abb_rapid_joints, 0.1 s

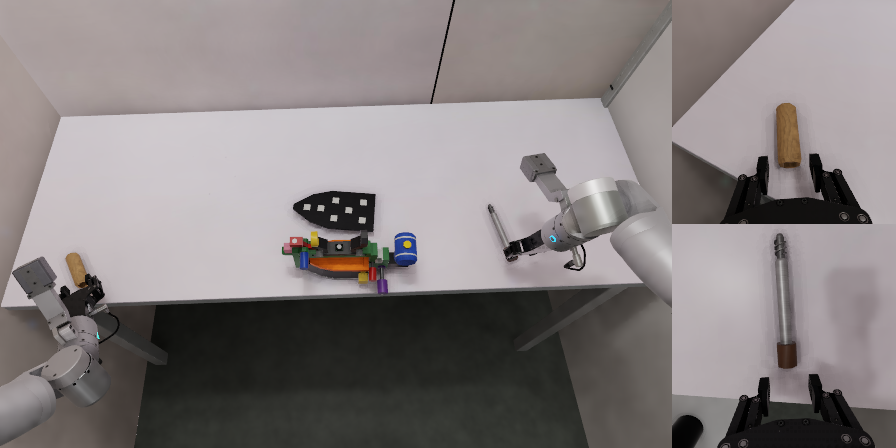R joints 80 53 -95 -71 107 61 -17, 512 -357 57, 20 4 -98, 18 -98 0, 37. L joints -80 73 130 -100 -105 -33 47, 455 501 40, 74 46 -50, 53 -85 0, 39. Camera 147 -7 867, 47 1 -88, 0 -100 -1
T_ROB_R: MoveAbsJ [80.5,53.0,-95.2,-71.5,107.0,61.5,-16.7], vmax, fine, tool0;
T_ROB_R: g_MoveTo 37.0;
T_ROB_L: MoveAbsJ [-80.3,73.0,129.6,-100.4,-105.4,-32.5,47.0], vmax, fine, tool0;
T_ROB_L: g_MoveTo 39.3;

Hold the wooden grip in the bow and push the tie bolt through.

T_ROB_R: MoveAbsJ [80.5,53.1,-95.1,-71.6,107.0,61.3,-16.7], vmax, fine, tool0;
T_ROB_R: g_MoveTo 36.3;
T_ROB_L: g_MoveTo 40.2;
